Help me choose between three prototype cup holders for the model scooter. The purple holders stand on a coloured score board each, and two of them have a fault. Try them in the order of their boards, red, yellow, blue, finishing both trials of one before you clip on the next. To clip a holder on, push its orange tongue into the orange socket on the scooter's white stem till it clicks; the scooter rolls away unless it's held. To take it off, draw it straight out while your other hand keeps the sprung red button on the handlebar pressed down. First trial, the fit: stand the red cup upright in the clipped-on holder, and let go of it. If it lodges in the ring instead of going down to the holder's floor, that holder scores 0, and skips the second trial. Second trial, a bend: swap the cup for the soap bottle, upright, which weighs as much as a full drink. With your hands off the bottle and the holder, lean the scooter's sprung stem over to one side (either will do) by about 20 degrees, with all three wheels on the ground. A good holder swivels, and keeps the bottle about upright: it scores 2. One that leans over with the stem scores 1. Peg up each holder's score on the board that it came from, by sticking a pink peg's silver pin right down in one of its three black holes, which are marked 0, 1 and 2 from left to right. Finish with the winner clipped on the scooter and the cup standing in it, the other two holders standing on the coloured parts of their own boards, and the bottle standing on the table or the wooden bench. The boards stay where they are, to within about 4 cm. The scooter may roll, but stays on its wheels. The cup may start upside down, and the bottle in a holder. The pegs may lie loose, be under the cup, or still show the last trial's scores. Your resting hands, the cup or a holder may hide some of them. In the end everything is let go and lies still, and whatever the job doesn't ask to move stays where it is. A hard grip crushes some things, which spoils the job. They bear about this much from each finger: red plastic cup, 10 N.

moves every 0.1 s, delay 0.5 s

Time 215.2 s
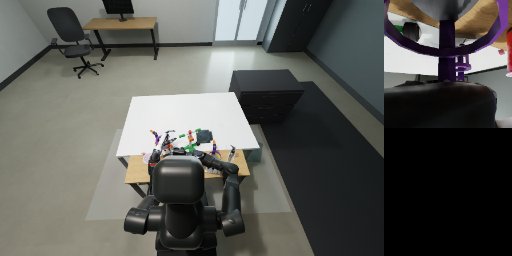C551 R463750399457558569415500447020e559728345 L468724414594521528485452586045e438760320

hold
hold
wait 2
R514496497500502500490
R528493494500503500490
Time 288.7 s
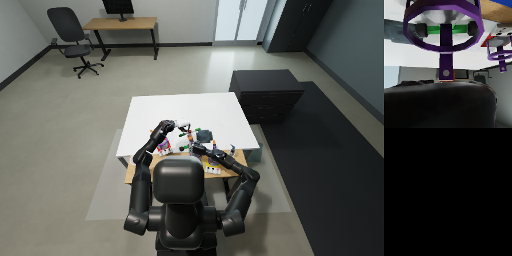C551 R501739405469555578407499464057e586724334 L492718420517598491573493568000e426704357

L505499507
L504499504
L503500502
L502500502
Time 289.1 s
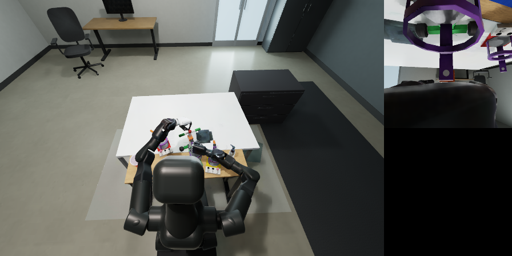C551 R501739405469555578407499464057e586724334 L494718423517598492573493568000e430701358

L502500502
hold
hold
hold
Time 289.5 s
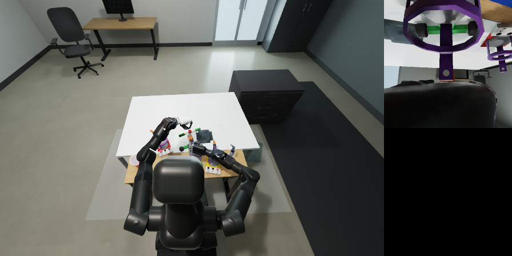C551 R501739405469555578407499464057e586724334 L495717424516598493573493568000e432700358

hold
R496505508 L501506500
R493509515 L502511500
R492507511 L501510499
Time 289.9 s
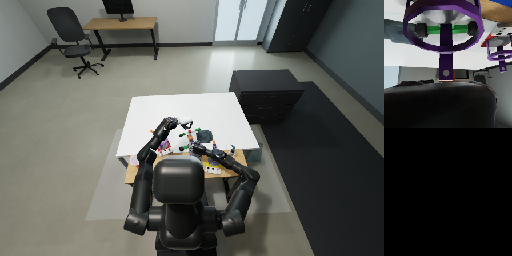C551 R502740406470555578407499464057e585725334 L495717425516599494573492568000e432700358

R491506508 L501510498
R492505508 L501508499
R494506509 L502507500
R494505506 L501507499
R495503504 L501505499
R496501501500499500460 L500504500
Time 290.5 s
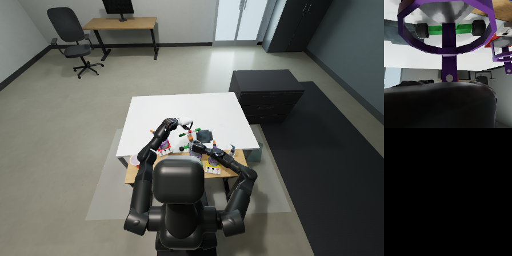C551 R500742410470555578406498465057e582725336 L495720425516599494573492568000e432701358

R497500499500499500460
R497500499500498500465
R498500499500499500482
R498500499500499500485
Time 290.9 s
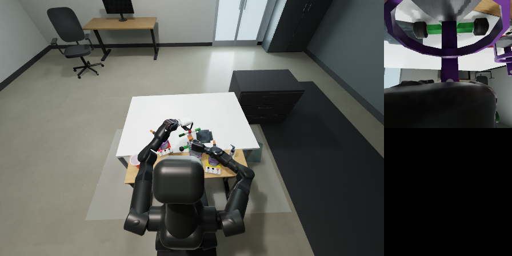C551 R500745414470555578406498465049e579726337 L496722425516599494573492568000e432703358

R498500499500499500485
R499500499500500500485
R499500499499499500490 L500503499
R500501500499498499490 L500505500
